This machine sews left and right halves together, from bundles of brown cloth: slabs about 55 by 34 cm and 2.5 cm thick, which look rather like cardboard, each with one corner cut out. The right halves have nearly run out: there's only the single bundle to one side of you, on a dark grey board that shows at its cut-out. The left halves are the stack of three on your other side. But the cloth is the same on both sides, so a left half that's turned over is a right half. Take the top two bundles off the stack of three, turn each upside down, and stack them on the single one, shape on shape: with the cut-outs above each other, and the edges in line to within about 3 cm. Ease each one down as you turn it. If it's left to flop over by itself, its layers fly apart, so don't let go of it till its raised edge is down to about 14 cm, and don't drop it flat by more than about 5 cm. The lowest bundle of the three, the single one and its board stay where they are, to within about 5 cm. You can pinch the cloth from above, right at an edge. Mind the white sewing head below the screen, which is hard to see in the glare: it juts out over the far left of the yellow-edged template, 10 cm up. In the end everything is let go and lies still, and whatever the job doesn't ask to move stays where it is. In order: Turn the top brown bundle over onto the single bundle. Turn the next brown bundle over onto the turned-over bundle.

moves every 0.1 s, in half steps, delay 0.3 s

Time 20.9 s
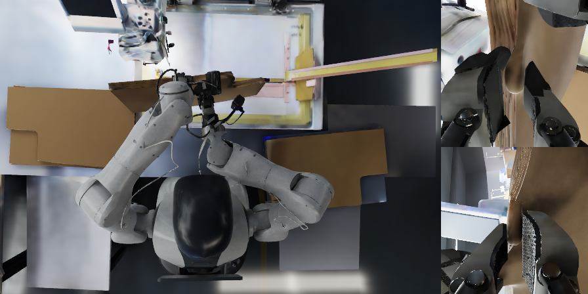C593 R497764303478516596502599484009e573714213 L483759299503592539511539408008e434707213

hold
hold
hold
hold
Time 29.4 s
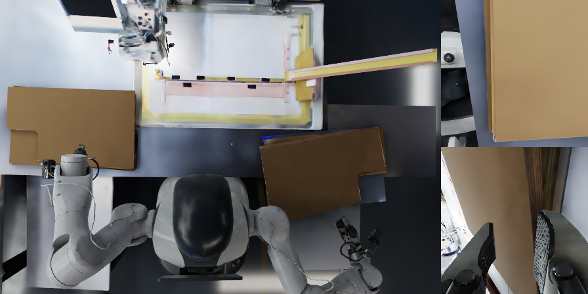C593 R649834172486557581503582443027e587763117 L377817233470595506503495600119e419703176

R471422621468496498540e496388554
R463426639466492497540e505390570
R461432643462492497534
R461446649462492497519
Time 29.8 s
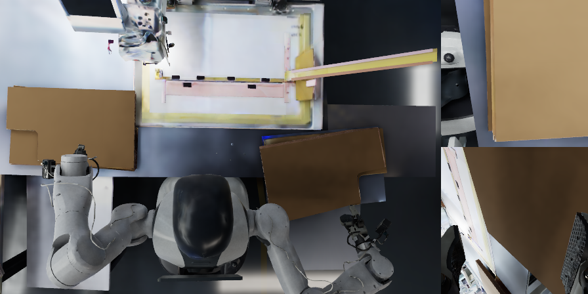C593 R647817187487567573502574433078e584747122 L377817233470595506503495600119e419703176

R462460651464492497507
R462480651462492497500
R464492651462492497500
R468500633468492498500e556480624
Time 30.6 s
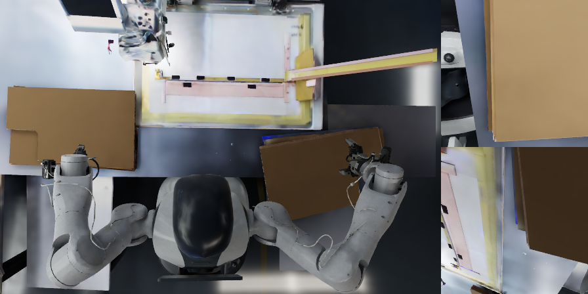C593 R635801245487594532508533406119e597721162 L377817233470595506503495600119e419703176

R497504510e492492523
Re491492511
R502502494
hold
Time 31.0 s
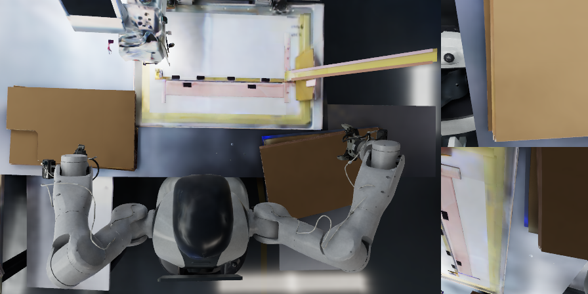C593 R632801255487596524510525404119e600719175 L377817233470595506503495600119e419703176

hold
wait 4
R498512502498500500460
R498524502496498500460
R492558505492494503460
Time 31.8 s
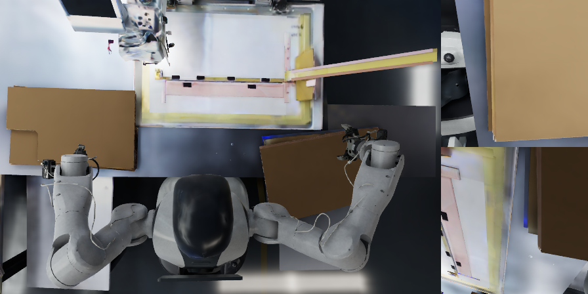C593 R632802255487596524510525404119e599719176 L377817233470595506503495600119e419703176

R491586509490492503460e520514549
R485616509486490503460e529526564
R487632507484490503475
R482626505486492505491
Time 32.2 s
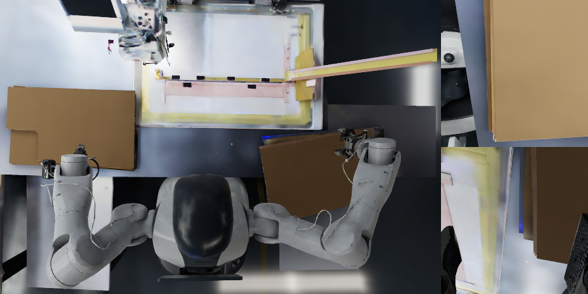C593 R632809256487597520512522403069e601720180 L377817233470595506503495600119e419703176

R488610505488494503500
R492576505494496502500
R496550502
R500524504
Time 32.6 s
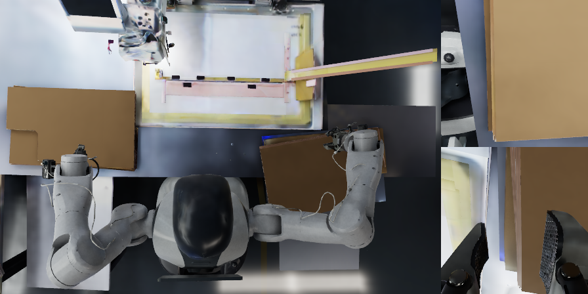C593 R630832257485598510518513402037e608727191 L377817233470595506503495600119e419703176

R500510504
R500502504
R500502504
hold
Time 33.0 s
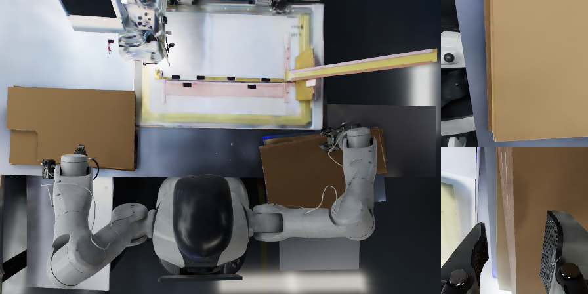C593 R629841257483598508519511402037e611732195 L377817233470595506503495600119e419703176

hold
hold
hold
R502504502500498498500
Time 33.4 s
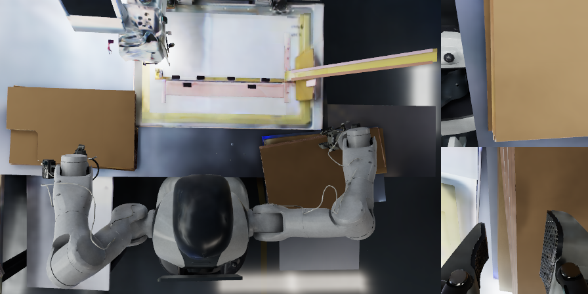C593 R629841258484598508519511402037e611732195 L377817233470595506503495600119e419703176

R504508506
R502512504
R500514500
R500514498
R500514498
R500514500
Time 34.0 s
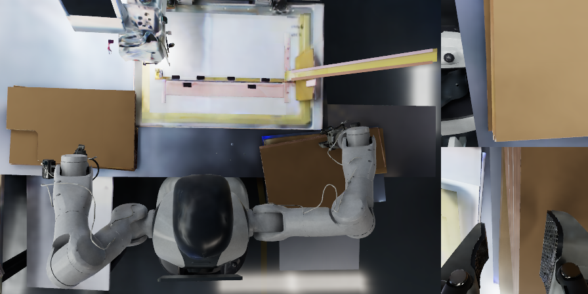C593 R629843259484598508520511403037e612733196 L377817233470595506503495600119e419703176

R500514500
R500500500
R500500500
R500500498
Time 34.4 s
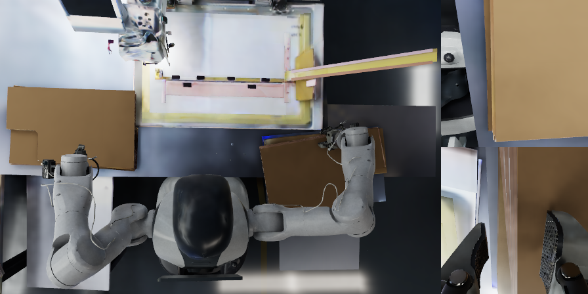C593 R629845258484598508520511403037e613734197 L377817233470595506503495600119e419703176

R500498498
hold
R500498498500500500463
R500498498500500500463
R500498498500500500476
R500500496498500500491
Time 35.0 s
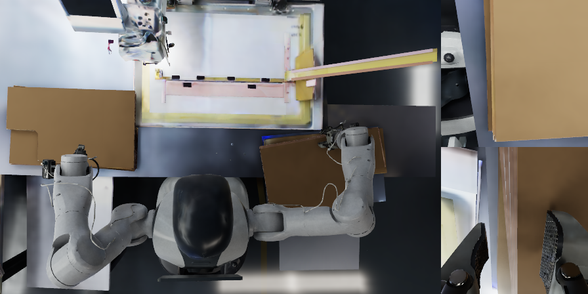C593 R629845258484598508520511403031e613734197 L377817233470595506503495600119e419703176

R500500498498500500491
R500500498500500500491
hold
hold
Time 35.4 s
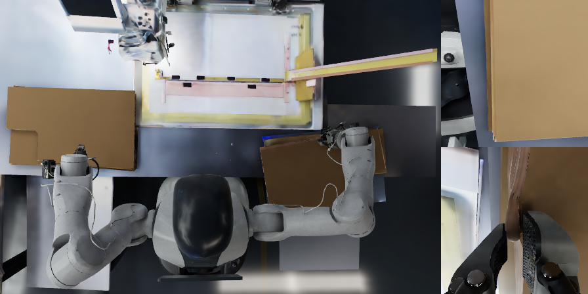C593 R629845259484598508520511403010e613734196 L377817233470595506503495600119e419703176

hold
hold
R500488500
R500476500
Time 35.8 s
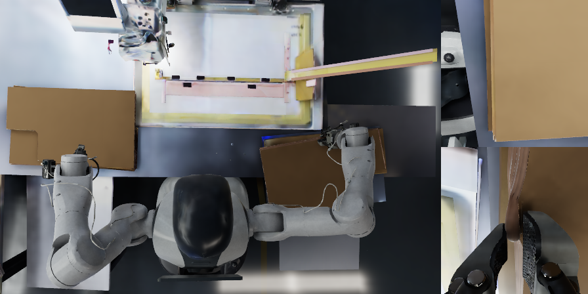C593 R629845258484598508520512403010e612734196 L377817233470595506503495600119e419703176

R500450500
R500432500
R506440504
R511456509502502498491
R519476513502506498491
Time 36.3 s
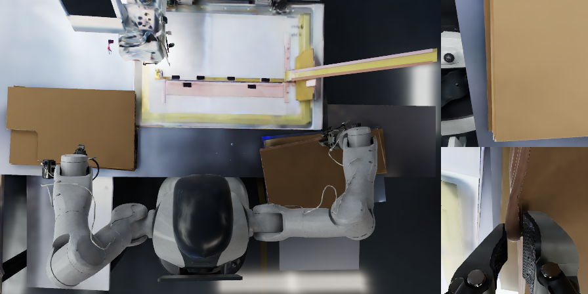C593 R629839258484598508519511402010e611731195 L377817233470595506503495600119e419703176

R525486516502506498491
R531494518502508500491
R536496519504510500491
R533498517504510500491e500506520
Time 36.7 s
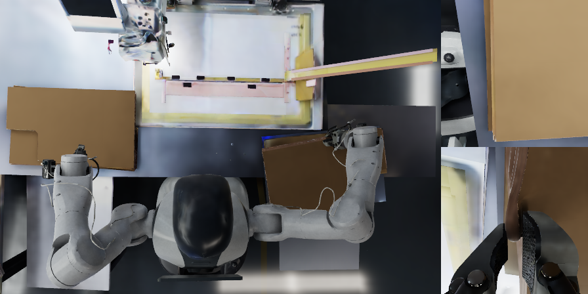C593 R631832258484598507517510402009e608728194 L377817233470595506503495600119e419703176

R527498516502508500492e496504524
R521504510500506498492
R515512509
R507532510
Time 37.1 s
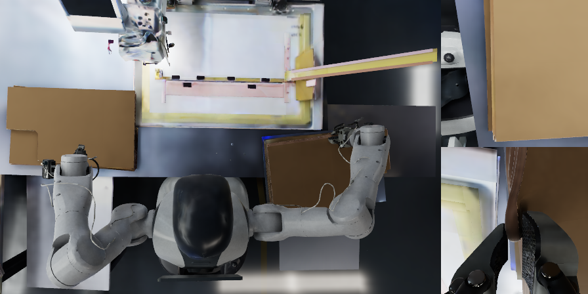C593 R637832260484598509511511401009e609730197 L377817233470595506503495600119e419703176

R505548508
R500548506
R500542504
R500526504
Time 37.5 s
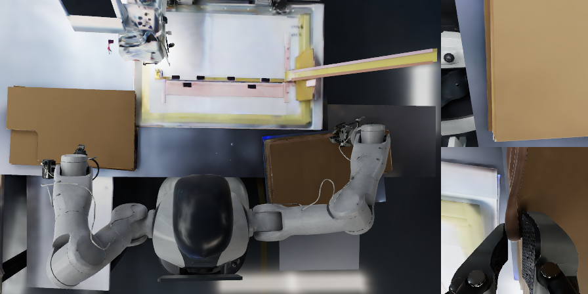C593 R639836261486599509509510401009e610732200 L377817233470595506503495600119e419703176

R500512504
R500502504
R500500504
R500500504
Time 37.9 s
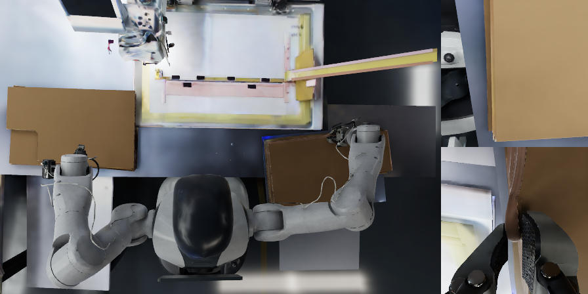C593 R639843261486599509509510401009e612736201 L377817233470595506503495600119e419703176

R500500504
R500500504
R500500504
R500500504
hold
R500498504
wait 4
R500500500500500500522 L500500500500500500460
R500500500500500500522 L500500500500500500460
R500500498500500500517 L500500500500500500460
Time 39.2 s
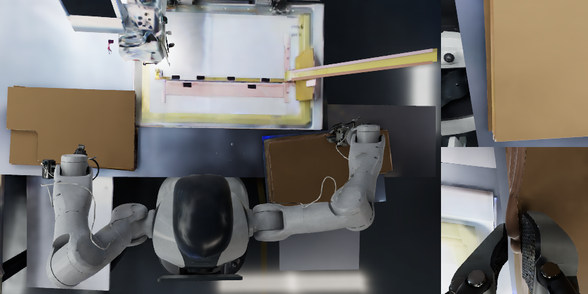C593 R639844261486598509509511401009e613736201 L377817233470595506503495600119e419703176

L500500500500500500460
L500500500500500500460
R500502496 L500500500500500500474
L500500500500500500489
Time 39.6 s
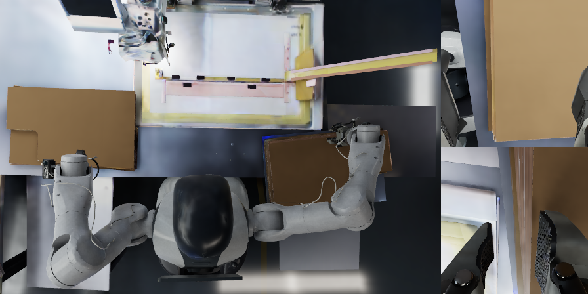C593 R639843262485598510509511401029e613736201 L377817233470595506503495600070e419703176

hold
hold
hold
hold
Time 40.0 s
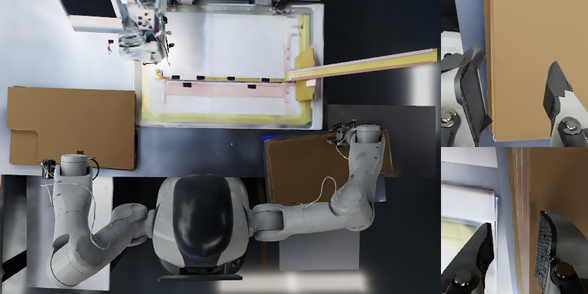C593 R639843262485598510509511401029e613736201 L377817233470595506503495600036e419703176

R500496500
R500492500
R498466500 L494510498
R498442500 L490520497
R498418500504500498540 L477548490
R494408494506500498540 L469570484500500498500
R487402487510500497540 L466588477
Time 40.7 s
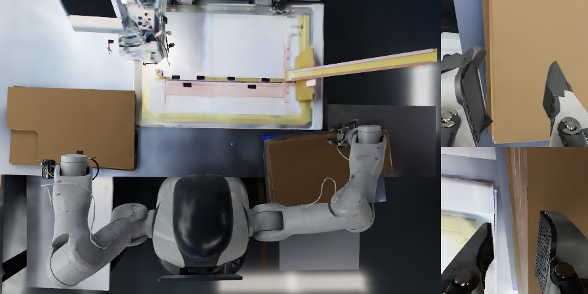C593 R639840261485598509509511401029e611734199 L376818233470595506503494600036e417703177

R483400483512500497539 L464594477498500496500
R478398480514500499527 L475578482
R478396480516498497512 L485560487
R483414483512500497500 L492534495
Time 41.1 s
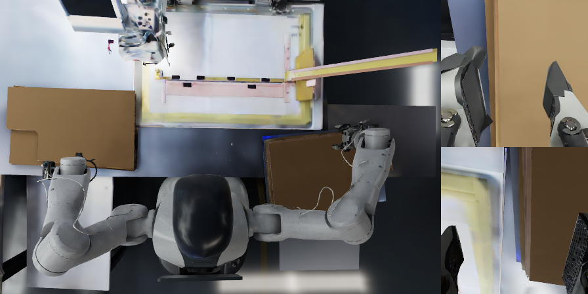C593 R637822259486598514509515402080e605725192 L370832231470595508504493600036e407706183

R487434487510500497500 L498516496
R493464490 L498504500
R496482496e480488500
R498494498e487492507
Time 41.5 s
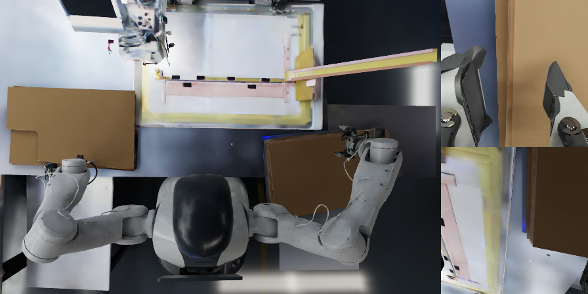C593 R633805255487597522509524403099e598717181 L367842229471596506504495600036e398711189

hold
hold
hold
hold
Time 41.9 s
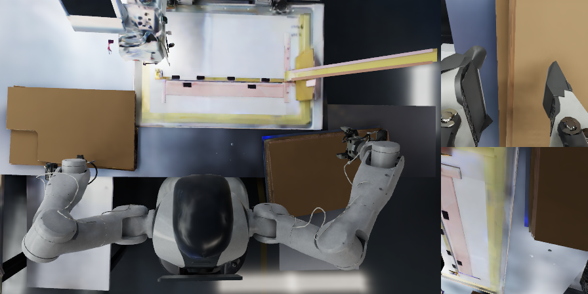C593 R632801255487596524510526404099e595716179 L367842229471596506504495600036e398712189

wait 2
L494504500
L490506501500500498500
L488508499
L488508499
L494510498
L500514498
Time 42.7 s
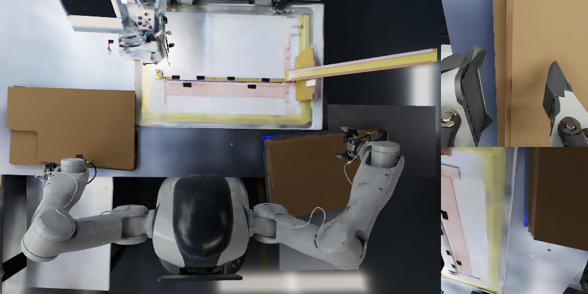C593 R632801254487596524510525404099e594715180 L366843230472596507504494600036e397712190

L500512498
L500500500
L500500500
L500498500
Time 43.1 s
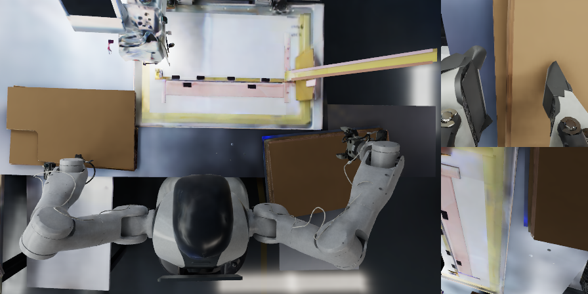C593 R632801254487596524510525404099e594715180 L364845230472596506504494600036e395714191

L502496498
hold
L502498498500500500464
L502500498500500500464
L502500502500500500477
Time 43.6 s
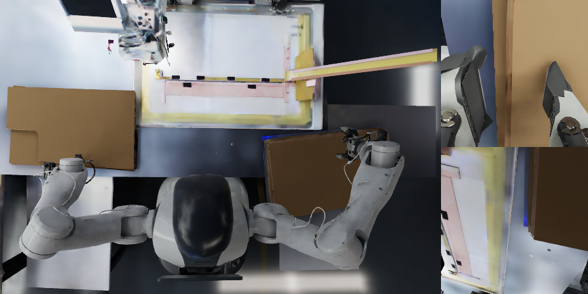C593 R632801254487596524510525404099e594715180 L364845230472596506504494600036e395714191

L502498506502500500491
L502498504502500500491
L500498504502500500491
hold
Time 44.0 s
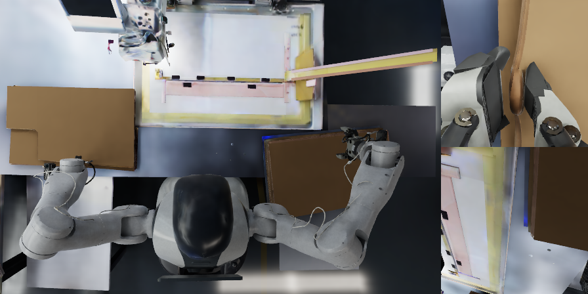C593 R632801254487596524510525404099e594715180 L364845229472596506503495600009e395713191

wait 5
L500486500
L500472500
L500438506
L499412512502500500491
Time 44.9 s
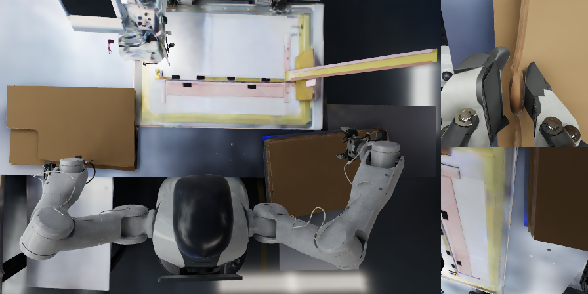C593 R632801254487596524510525404099e594715180 L364844229472596507503494600009e396713190

L498380526506500502491
L497362536508500503491
L494356557514500503491
Re493496509 L493358567516500503491e547490454
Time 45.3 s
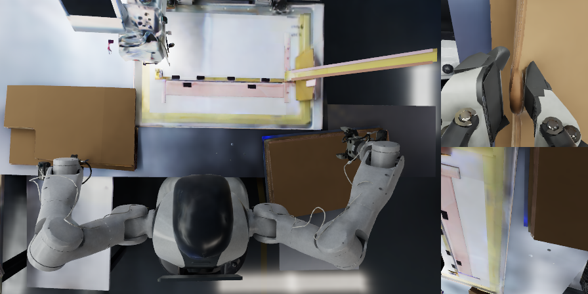C593 R632801254487596524510525404099e594715180 L365831231473596507503493600009e405707184

Re491494509 L492364581516500505491
L495370591516500503491
L496382605516500503491
L497392613516500503491e525490558
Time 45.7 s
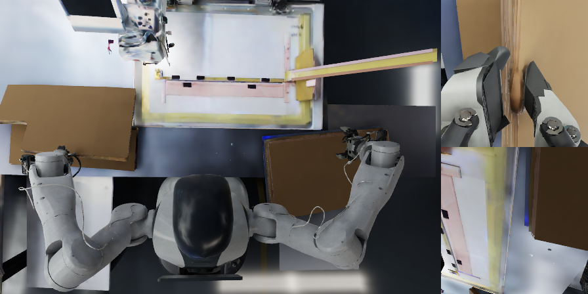C593 R632801255487596524510525404099e594715180 L366803243474595516503485599009e418703174

L497406623514500503491e524492580
L498416629514498503491
L498434633512498503491
L499444639512500501491
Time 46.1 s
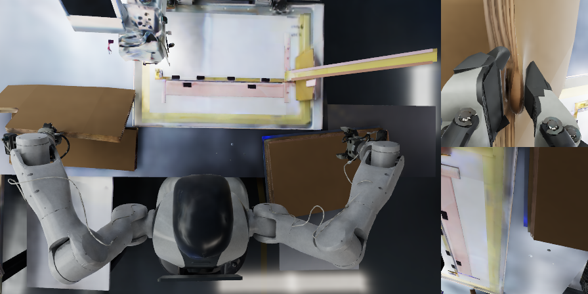C593 R632801254487596524510525404099e593715181 L366779265474593528504472596009e421702181

L502466624508500501491e504524604
L500478608506500502491e512528599
L498484580
L495484561
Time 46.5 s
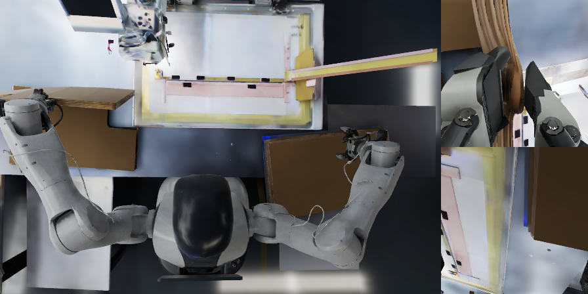C593 R632801254487596524510525404099e593715181 L367766291474589536503463593009e421704198

L495474535
L495468514e516510527
L492464495502500502491e525500510
L484466481500502506491
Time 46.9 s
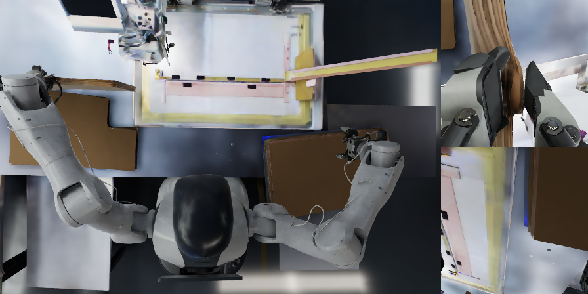C593 R632801254487596524510525404099e593715181 L368763307474589538504462592009e422709212

L479474465500510506491
L483482457502518506491
L479492439502526504491e496478446
L474496430500532502491e483480437
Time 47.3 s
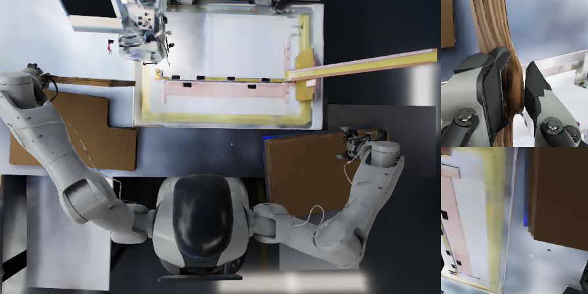C593 R632801254487596524510525404099e593715181 L367757305474588539508462592009e424709213

L467494414496540502491
L469494410496548502491
L467494406488554507491
L467496406483562511491
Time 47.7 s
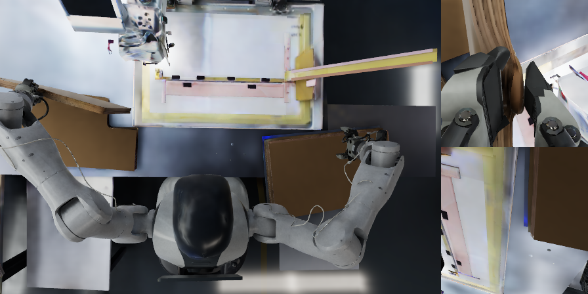C593 R632801254487596524510525404099e593715181 L364756293482588544531463588009e422705203

L468494420478564522491e457508463
L471492432476564530491e469506468
L484488453481566538491
L485490459481566544491
